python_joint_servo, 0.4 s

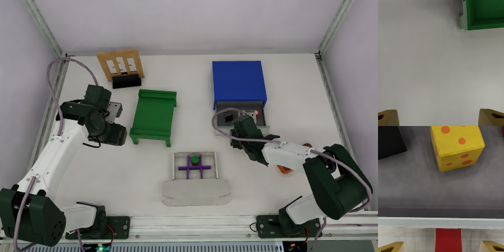R joints 30 85 35 -5 18 24, 315 -183 37, 64 0 -77, 1 -100 0, 42. L joints -12 73 64 -66 0 -1, 250 256 153, 26 -5 -97, -17 -98 0, 47. Camera -168 6 954, 50 0 -87, -1 -100 -1
right.servo_j([0.524, 1.477, 0.606, -0.079, 0.321, 0.424])
right.gripper.move(0.042)
left.servo_j([-0.201, 1.266, 1.115, -1.159, -0.004, -0.026])
left.gripper.move(0.047)

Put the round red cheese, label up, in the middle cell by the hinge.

right.servo_j([0.500, 1.405, 0.816, -0.416, 0.281, 0.417])
left.gripper.move(0.048)
